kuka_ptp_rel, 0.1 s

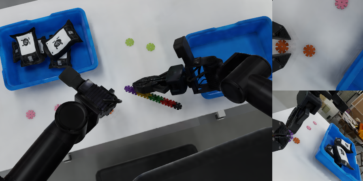R joints -12 -32 42 -81 -43 22 37, 358 -11 114, 18 86 -47, 68 -46 -57, 2. L joints -21 29 -57 -87 117 6 71, 331 105 39, 3 -4 -100, 58 -81 5, 31. Camera 149 49 1008, 21 -6 -97, -26 -97 0

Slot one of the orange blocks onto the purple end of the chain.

R: GRIP(0.0)
L: PTP_REL {A1 2.08, A2 1.55, A3 1.14, A4 -2.81, A5 -0.66, A6 -1.85, A7 -2.96}
L: GRIP(15.8)
